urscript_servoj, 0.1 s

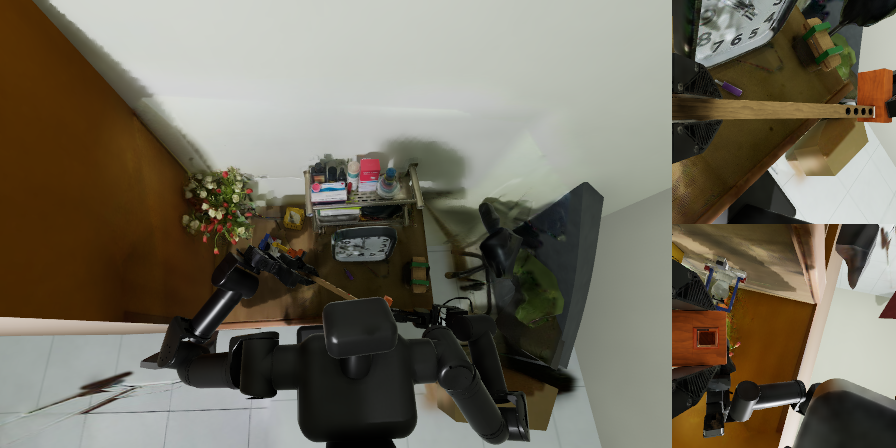R joints 49 -30 -28 -134 112 -68 -57, 127 -121 212, 16 99 -5, -25 9 96, 48. L joints 0 58 -8 -137 3 9 -82, 261 114 222, -14 -63 -76, -82 51 -27, 18. Camera 72 40 1344, 33 -1 -94, -4 -100 0
servoj([0.8483, -0.5178, -0.4891, -2.3424, 1.9627, -1.1852, -0.9931]) # right
rq_move(137) # right
servoj([0.0068, 1.0073, -0.1337, -2.3966, 0.0507, 0.1493, -1.4268]) # left
rq_move(210) # left

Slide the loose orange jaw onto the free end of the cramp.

servoj([0.7989, -0.5016, -0.4603, -2.3433, 1.9315, -1.2174, -0.9328]) # right
rq_move(248) # right
servoj([0.0068, 1.0072, -0.1337, -2.3966, 0.0496, 0.1496, -1.4266]) # left
rq_move(255) # left
